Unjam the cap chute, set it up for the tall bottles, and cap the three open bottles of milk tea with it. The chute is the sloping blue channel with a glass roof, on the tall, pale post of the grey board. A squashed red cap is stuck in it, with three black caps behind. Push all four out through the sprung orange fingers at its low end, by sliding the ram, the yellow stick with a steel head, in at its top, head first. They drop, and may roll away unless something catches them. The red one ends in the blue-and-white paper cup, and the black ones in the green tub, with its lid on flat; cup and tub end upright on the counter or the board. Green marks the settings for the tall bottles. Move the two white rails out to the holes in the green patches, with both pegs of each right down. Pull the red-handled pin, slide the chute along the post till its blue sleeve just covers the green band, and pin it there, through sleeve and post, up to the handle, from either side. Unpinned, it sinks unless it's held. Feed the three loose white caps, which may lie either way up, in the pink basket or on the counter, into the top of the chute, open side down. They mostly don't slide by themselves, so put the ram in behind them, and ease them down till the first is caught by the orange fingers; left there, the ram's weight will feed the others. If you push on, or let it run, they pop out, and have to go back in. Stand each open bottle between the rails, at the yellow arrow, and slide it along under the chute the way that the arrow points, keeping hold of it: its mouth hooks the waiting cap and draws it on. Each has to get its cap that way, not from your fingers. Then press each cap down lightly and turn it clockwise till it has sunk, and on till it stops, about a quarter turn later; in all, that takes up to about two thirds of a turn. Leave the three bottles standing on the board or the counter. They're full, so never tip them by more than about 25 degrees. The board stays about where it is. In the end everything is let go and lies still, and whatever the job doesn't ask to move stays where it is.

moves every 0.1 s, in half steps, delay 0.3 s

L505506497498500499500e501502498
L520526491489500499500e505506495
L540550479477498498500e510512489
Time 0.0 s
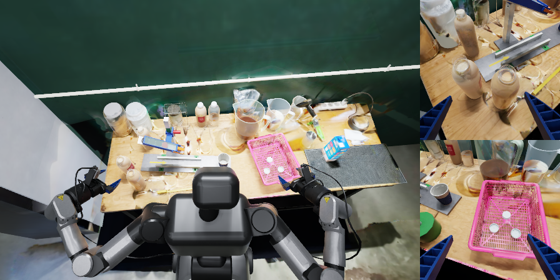C560 R590771353468558575593503538102e591734240 L364773356541559570587499450102e376745257

L558566470468496498500e514516484
L567574464465494501500e519518478
L571576456466492503500e521520478
L569570457469492506500e523522477
L566560460473490507500e523520479
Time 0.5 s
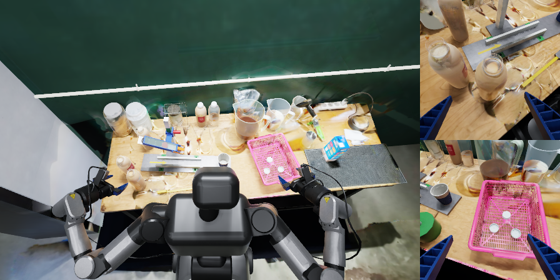C560 R590771353468558575593503538102e591734240 L373784351539570560588489454102e378747255

L559548466477488508500e522518482
L549536473484490508500e519516485
L537522482489492507500e515512488
L524512488495494503500e510506491
L511506493e507502494
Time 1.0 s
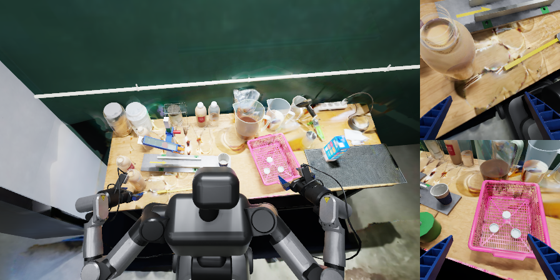C560 R590771353468558575593503538102e591734240 L389799341529585544593485468102e383752250

L501502498
hold
hold
hold
L502504501e499502502
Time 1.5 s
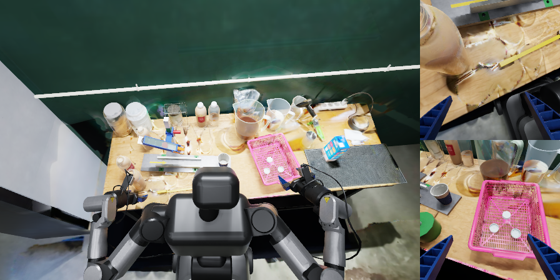C560 R590771353468558575593503538102e591734240 L393801339526587542595486472102e385754248

L510512506498498499500e494504510
L522520513493498496500e487510520
L534526518490498494500e482516532
L541532522488496495500e480518541
L550538524486496495500e477520547
L554540525484496496500e475520554
L554540525485496500500e475518561
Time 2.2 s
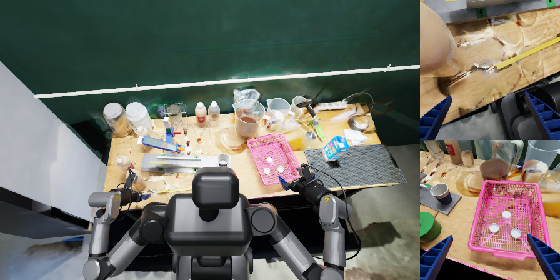C560 R590771353468558575593503538102e591734240 L397806342527589537595481477102e383756253

L552540524486494504500e476514564
L551538520487492506500e478510566
L544534519487492507500e479506568
L538530517490492511500e481502569
L529526517493490514500e484498566
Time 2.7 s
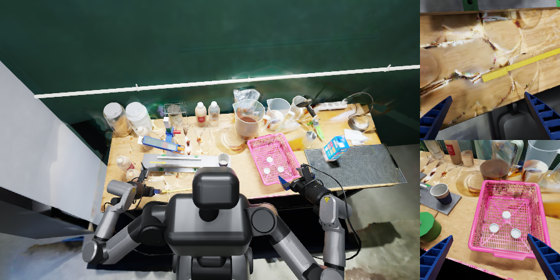C560 R590771353468558575593503538102e591734240 L409817348524593527597478488102e377760267

L523522515496490516500e485494562
L514516515500490515500e488490557
L509512512502490514500e490486548
L503510512504490514500e493486543
L501506510503492512500e493486537
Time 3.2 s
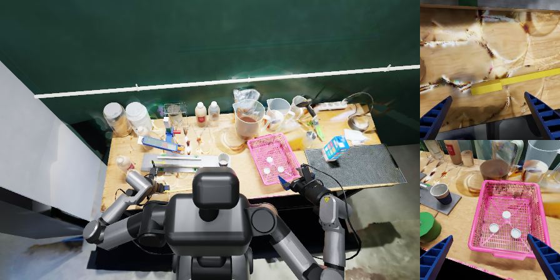C560 R590771353468558575593503538102e591734240 L416825352510597522599489501102e372759284

L498504509503494510500e495488528
L498502507504496507500e497490519
L499500504e498494509
Le499498504
hold
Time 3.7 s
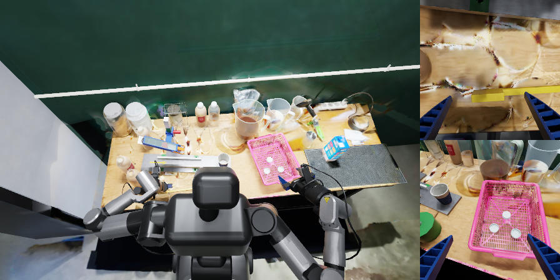C560 R590771353468558575593503538102e591734240 L416827354498597525599499511102e370757293

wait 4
L499518496e504510493
L500554485e510524477
L501564473e511528472
L502536477e506514484
L500510492
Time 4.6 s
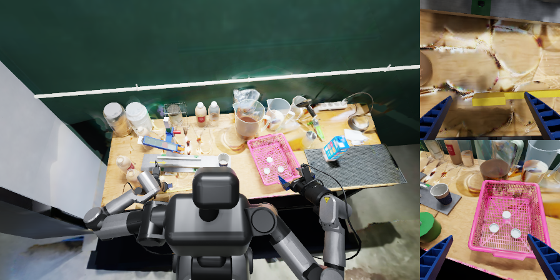C560 R590771353468558575593503538102e591734240 L416829355497596527599500511102e370757294

hold
hold
hold
R500500500500500500460 L501502498500500500460
R500500500500500500460 L501502498500498500460
R500500500500500500460 L501500498500498500460
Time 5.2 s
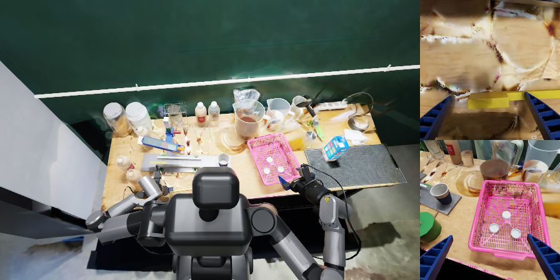C560 R590771353468558575593503538102e591734240 L416835352497597526599500511102e372760290

R500500500500500500466 L499500498500500500471
R500500500500500500479 L500500500500500500483
R500500500500500500492 L500500500500500500486
L500500500500500500485
L499500498500500500485
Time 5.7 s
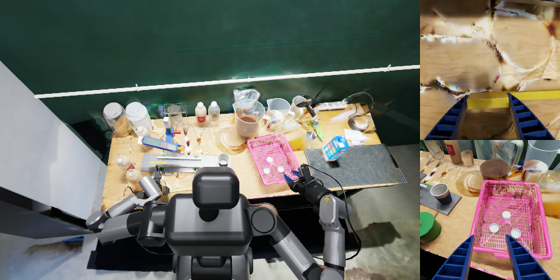C560 R590771353468558575593503538040e591734240 L416836352497596526599500511055e372759291

hold
L497460513
L495418526
L489402553
L486410555
L483412560e485422554
L483410562e487410551
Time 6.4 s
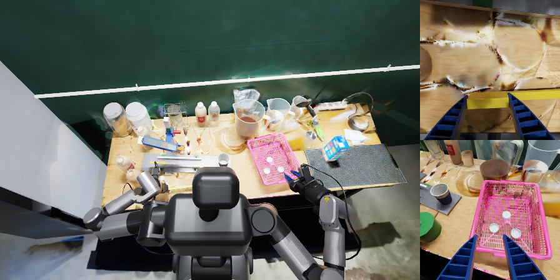C560 R590771353468558575593503538035e591734240 L415826355497597524599500512055e370755294

L486442541
L496478518
L502498501
L503498503
L503498503
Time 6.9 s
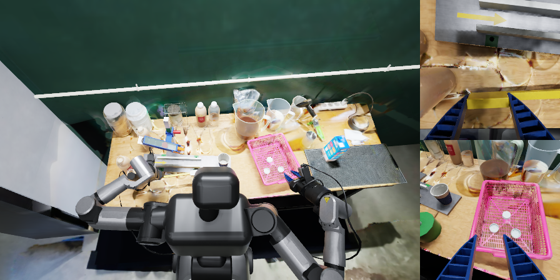C560 R590771353468558575593503538035e591734240 L412809366497597526599500512055e367740304

L502496501
L501498502
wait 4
L494476493505510495490
L488454485509520487490
L470430496507516486490e491448426
L457416511500508485490e496466455
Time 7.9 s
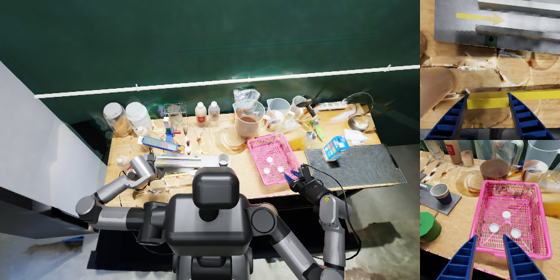C560 R590771353468558575593503538035e591734240 L412807366499596527600499510055e367739303

L448410539499502490490
L448414547496498491490
L442416555497496497490
L436418556498496499490e513418534
L430426549496498501490e516420531
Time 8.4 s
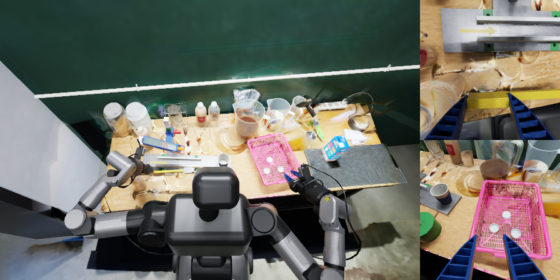C560 R590771353468558575593503538035e591734240 L403789368513595527599487498055e366728293

L422434543497496505490
L417436532500496506490
L414434527502498506490
L411440522503500505490
L409442516504502507490
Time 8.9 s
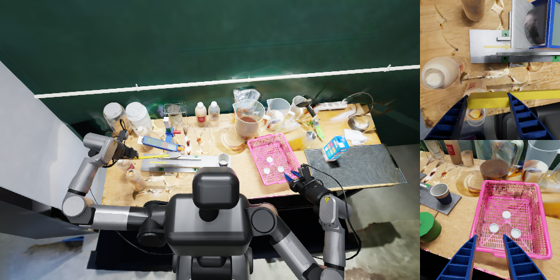C560 R590771353468558575593503538035e591734240 L385770381512596525599488500055e369712301

L408444512506502509490
L407444514506500509490
L409444516507500511490
L408444518508500514490
L414442527506498521490
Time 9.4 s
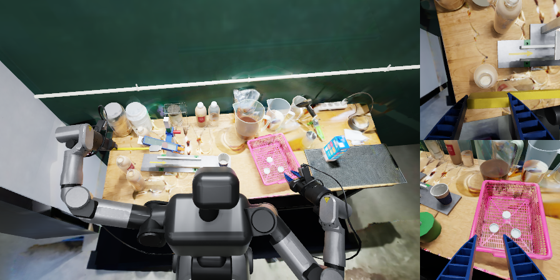C560 R590771353468558575593503538035e591734240 L361754386506595529600495496055e373702306

L420440534503492528490
L445448535500490533490
L463460533497488534490
L485466531495488535490
L493472529493486535490
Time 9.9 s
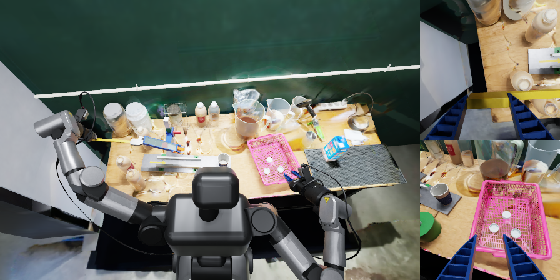C560 R590771353468558575593503538035e591734240 L339738393487593535599515498055e383694318

L502484516495494520490e533478516
L503494503e518486506
L494496493
hold
hold
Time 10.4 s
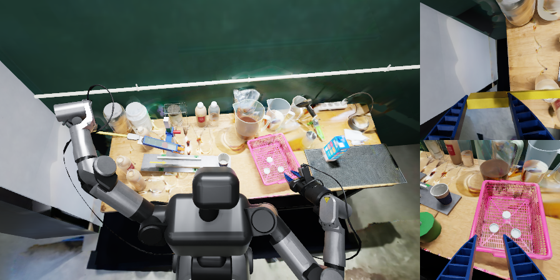C560 R590771353468558575593503538035e591734240 L336732400462588529592539505055e391689325

hold
hold
R499502502e501504502
R495506505499500504500e503510505
R487512512501500510500e509522510
R482520519500500515500e513534517
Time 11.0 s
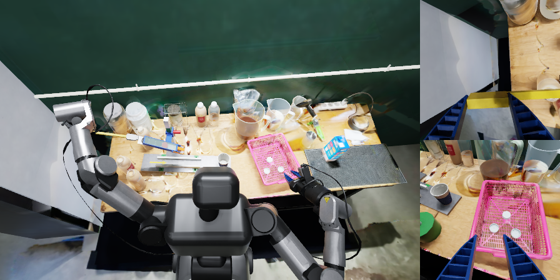C560 R591771354468558575593503538035e591735240 L335732399461588529592539506055e392688325

R474524526499498519500e517544526
R463528533497496521500e520550536
R454534539496494524500e522556544
R443536544495492526500e523562554
R432536549493490527500e521564563
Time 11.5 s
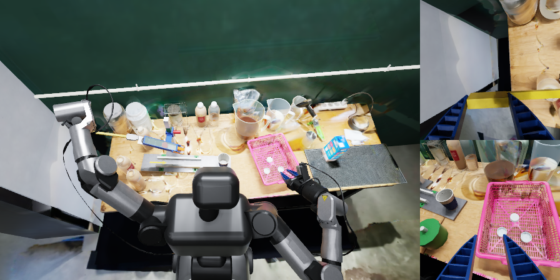C560 R586775358461554574592514537035e593742244 L335732399461588529592539506055e392688325

R419536554490488525500e519564573
R409536555488486524500e518560584
R401532555487482522500e516556593
R394530553484478519500e513548602
R387528549483478513500e508540610
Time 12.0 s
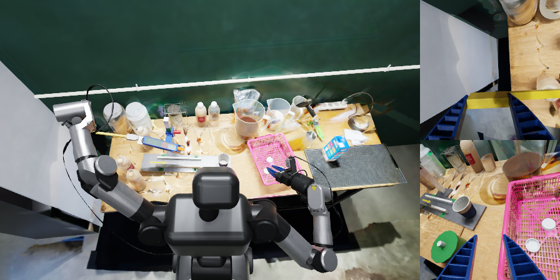C560 R570786369444550567583538541035e598757260 L335732399461588529592539506055e392688325

R386526545483478507500e502532611
R388524538482476501500e499522614
R395524534482476496500e496510617
R402522530485478490500e491498614
R414522527485480483500e488488611
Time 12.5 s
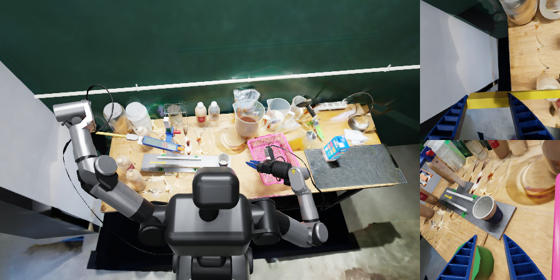C560 R543794381429552547570555546035e600768285 L335732399461588529592539506055e392688325

R426520524488482478500e485480607
R443518526489486476500e482472598
R457516524493488473500e480466590
R470514529497492472500e480460582
R481512530499496471500e480458572
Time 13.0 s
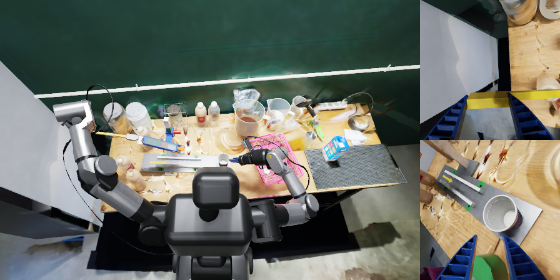C560 R521801388430567527569553549035e598766313 L335732399461588529592539506055e392688325

R494508531501498471500e481458563
R500504531501500473500e481458555
R506500530504502476500e483460544
R509498527505502478500e486466535
R511498524504502482500e489472528
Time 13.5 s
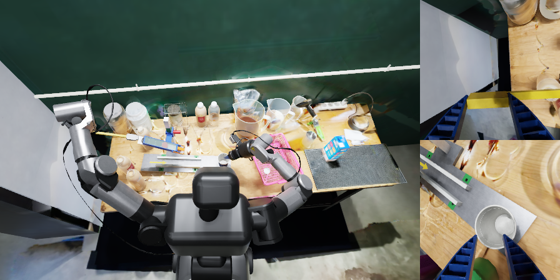C560 R516805395448583522579536550035e593757331 L335732399461588529592539506055e392688325

R507496519503502489500e491478519
R507496511502502493500e496486509
R505498505e499494504
hold
hold
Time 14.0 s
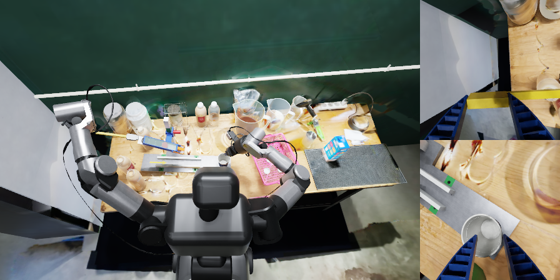C560 R518805401461589525584523549035e590750339 L335732399461588529592539506055e392688325

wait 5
R501530502e497514497
R503584503e494538487
R502602493e493544483
R501562487e497526488
R498516494
R496500499
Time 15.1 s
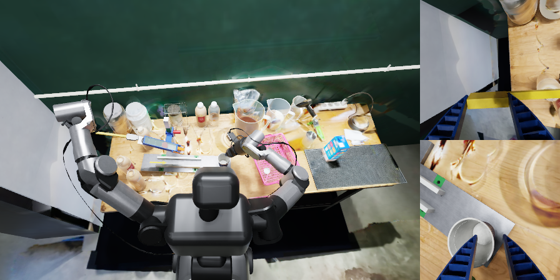C560 R519814403463589527584521549035e589753338 L335732399461588529592539506055e392688325

hold
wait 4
R498500501500500500465
R500500500500500500465
R500500500500500500480
R500500500500500500494
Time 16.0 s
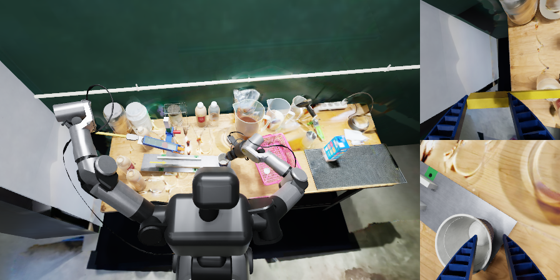C560 R519819401463589526585521549028e589755337 L335732399461588529592539506055e392688325

R500500500500500500494
R500500500500500500495
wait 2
R494462500
R485422500
R467406507
R451414509e482442540
R464450503e489456528
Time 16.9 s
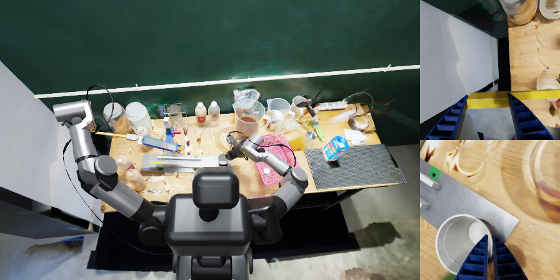C560 R518815401463589525585522549006e589754338 L335732399461588529592539506055e392688325

R493482506
R504502501
hold
hold
R478500504498502501495e485498512
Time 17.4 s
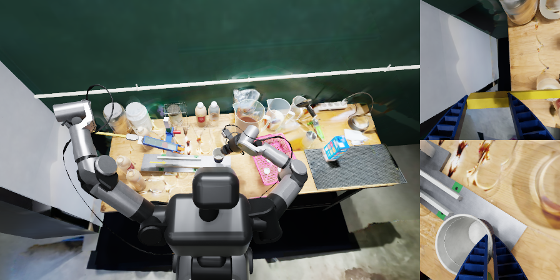C560 R511801402462589526584522549006e585746344 L335732399461588529592539506055e392688325

R421500513497504505495e446498539
R349498517495504505495e395490565
R308494509497504503495e356476575
R306492502503502497495e343460562
R341492492508500492495e357456540
R401494493508498492495e404468519
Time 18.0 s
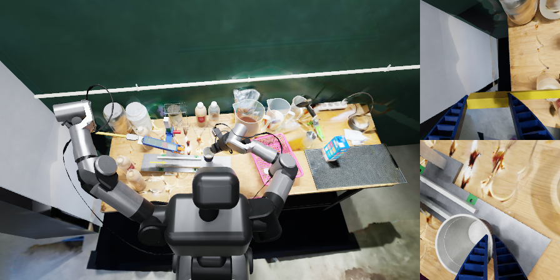C560 R491802404461589525586526544006e573744351 L335732399461588529592539506055e392688325

R460496498503498495495e458484507
R495500503
hold
hold
hold
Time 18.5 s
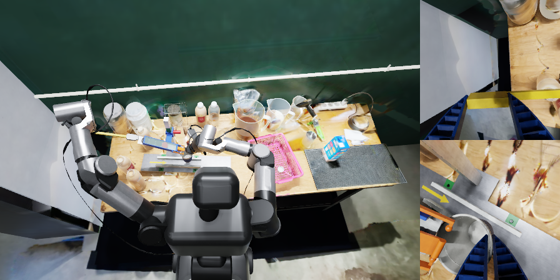C560 R463801403465589528587521544006e548738360 L335732399461588529592539506055e392688325

L510498506499504502490
L520496511497506505490
L527492516498506507490
L525492516498506509490
L524492514496506509490
L523500510497504505490
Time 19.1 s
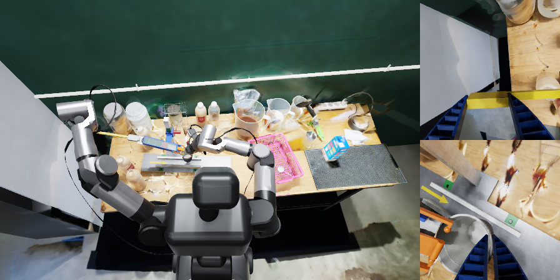C560 R463801404465589528587521544006e548737360 L338732401460587528591541503055e393687325

L525508508498504501490
L527512507
L529510507500504500490e515484494
L529510507e517482495
L526508505498504501490
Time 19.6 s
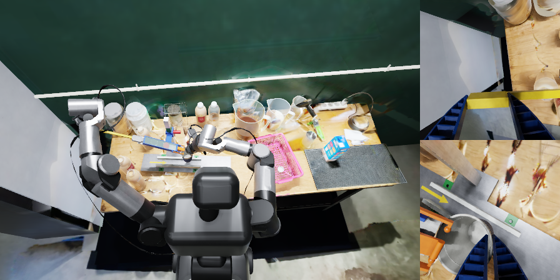C560 R463801404465589528587521544006e548737360 L344732403457586527589545498055e395685325

L527510507
L520508505
L521508503
L525510502
L529512501
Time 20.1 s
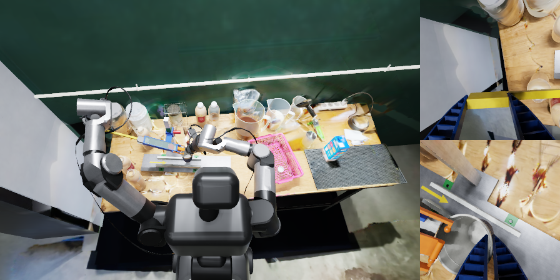C560 R463801404465589528587521544006e548737360 L350735405458586528589545495055e398682324

L529510499
L527510499
L527510501
L525510502
L517506502
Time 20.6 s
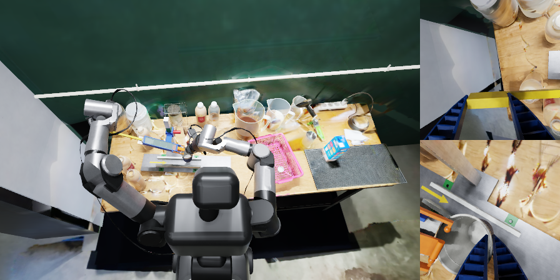C560 R463801404465589528587521544006e548737360 L356738405458586527589545495055e399680322

L516506500
L518506499
L518506499
L516506500
L515506502
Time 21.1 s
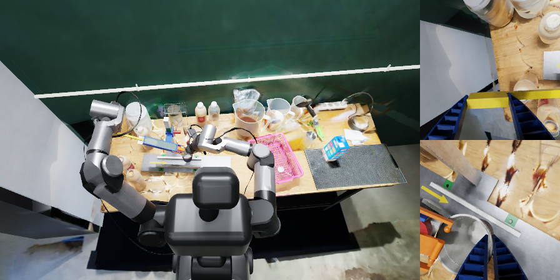C560 R463801404465589528587521544006e548737360 L361740405458586527589545495055e400679321

L515506502
L513504501
L513502501
L511502501e512492499
L511502501
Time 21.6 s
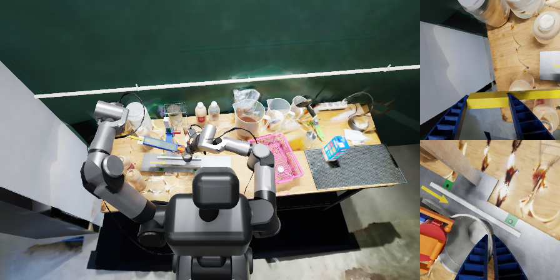C560 R463801404465589528587521544006e548737360 L364742404458586527589545495055e401678321

L510502499
L510502499
L511504501
L509502502
L509502502
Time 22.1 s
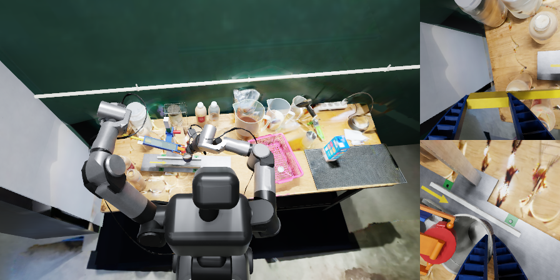C560 R463801404465589528587521544006e548737360 L367743404458586527589545495055e402677321

L511502501
L511502501
L509502502
L506500500
hold
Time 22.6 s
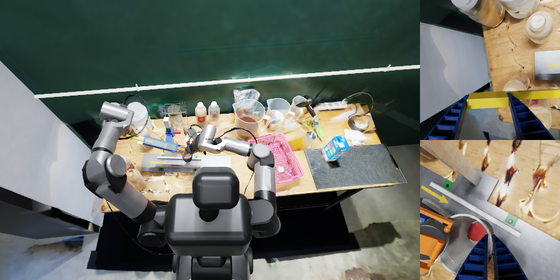C560 R463801404465589528587521544006e548737360 L369745404458587527589545495055e403677321

L501496502
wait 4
R543518538501510502495e528512497
R654560612499530504495e581532485
R767602657498548501495e624546467
R695574595497536497495e580530475
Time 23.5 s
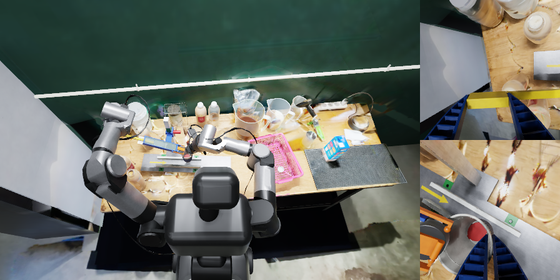C560 R464801405465589528587521544006e550738359 L370745404458586527589545495055e403676321

R627550543499522496495e547520481
R553518521502508499495e522510490
R540514510499508498495
hold
hold
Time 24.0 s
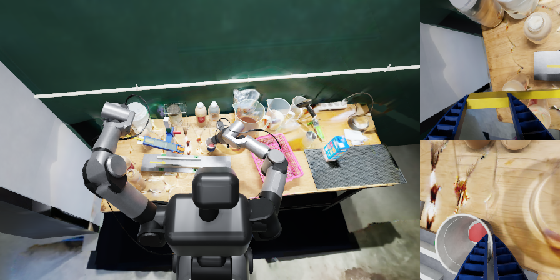C560 R504816428473589536595520522006e566744355 L370745404458586528589545495055e403676321

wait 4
R500512500
R500524500
R501532496
R499522496
R499514498
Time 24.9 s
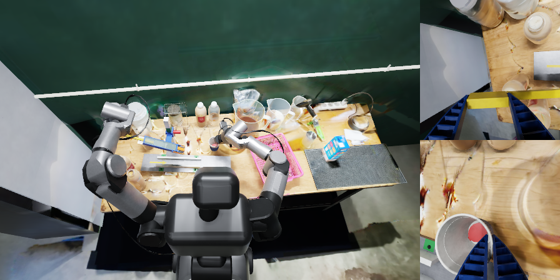C560 R506818429473589537596520520006e568745354 L370745404458586528589545495055e403676321

R498510499
R499508498500498500530
R499504498500498500530
R499504498499500498521
hold
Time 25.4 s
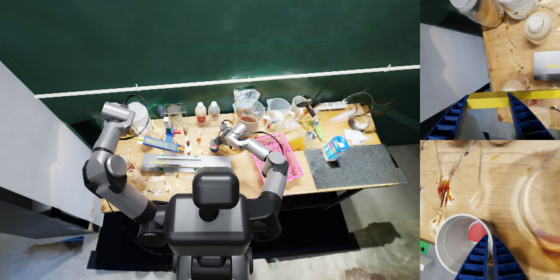C560 R506822428473589537596520520010e567747354 L370745404458586528589545495055e403676321

hold
hold
hold
R500454500
R500410500
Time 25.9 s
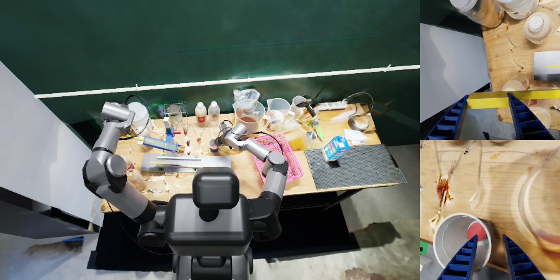C560 R506823428474589537596520520034e567747354 L370745404458586528589545495055e403676321

R498428507
R499474504
hold
hold
hold
R498498492498498501500e502498499
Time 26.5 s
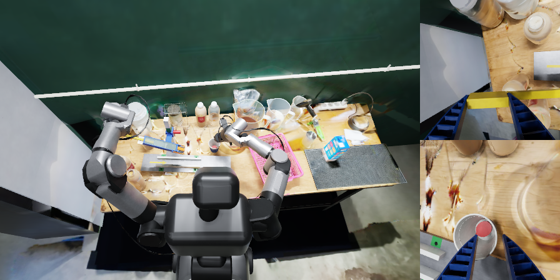C560 R506811428474589537596520521034e568742355 L370745404458586528589545495055e403676321

R488494478498494499500e506492498
R479488458499486496500e508484500
R470482433497480495500e514476498
R473484412493476489500e515470500
R478488394492472486500e516464498
R490492376492470484500e520462497
R509498363489470482500e523460494
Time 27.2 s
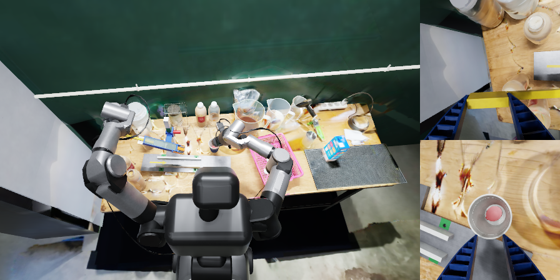C560 R502809417473591531594518530034e571738354 L370745404458586528589545495055e403676321

R525504359486472479500e523460492
R540506361486474477500e518462491
R550506369488476478500e520464491
R556504384489478480500e518468489
R552502401489482482500e514474492
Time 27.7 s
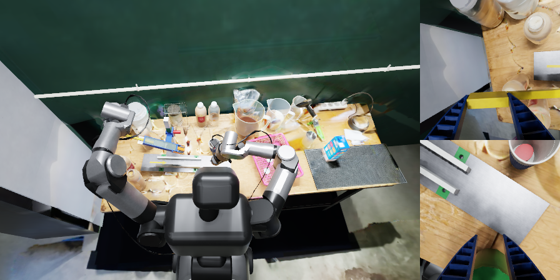C560 R503809383483597514586508551034e575729353 L370745404458586528589545495055e403676321

R543500429492488486500e509482494
R526500458496492491500e505488497
R510500485e502494499
R503500497
hold
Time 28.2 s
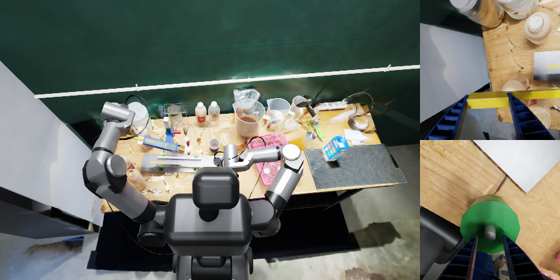C560 R515810357497600503577500563034e579723351 L370745404458586528589545495055e403676321

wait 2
R499516502e499510502
R499550502e493528506
R498560499e491536506
R500536494e495522503
R499510496
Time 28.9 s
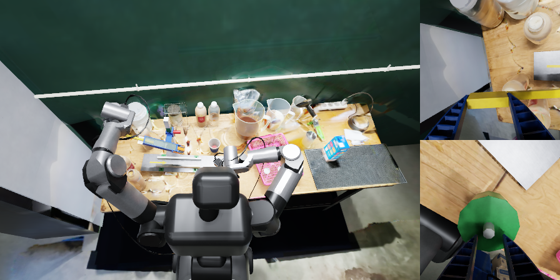C560 R516812357498600504577499564034e579723351 L370745404458586528589545495055e403676321

hold
hold
hold
R498502499500502500471
R499502498500502500471
R499500498500500500485
